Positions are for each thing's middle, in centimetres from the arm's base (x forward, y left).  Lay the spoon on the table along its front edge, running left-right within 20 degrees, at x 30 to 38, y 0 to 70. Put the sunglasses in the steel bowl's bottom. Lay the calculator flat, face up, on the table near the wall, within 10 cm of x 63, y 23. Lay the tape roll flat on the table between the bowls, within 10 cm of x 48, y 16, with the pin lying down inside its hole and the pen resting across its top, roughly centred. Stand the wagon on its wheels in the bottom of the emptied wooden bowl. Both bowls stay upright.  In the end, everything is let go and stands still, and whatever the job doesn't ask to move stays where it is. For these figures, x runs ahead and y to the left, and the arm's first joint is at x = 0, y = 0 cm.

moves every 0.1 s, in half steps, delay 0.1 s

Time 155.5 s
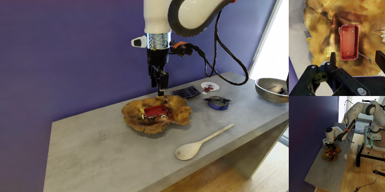C533 R510577369500600500529500404072e619469341

R496502502
R496502502
R496502502
R496502502
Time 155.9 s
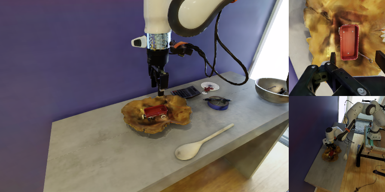C533 R510577369500600500529500404072e619469341

R496502502
R496502502
R496502502
R496502502
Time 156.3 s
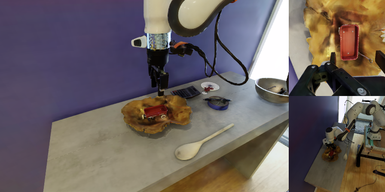C533 R510577369500600500529500404072e619469341

R496502502
R496502502
R496502502
R496502502
done
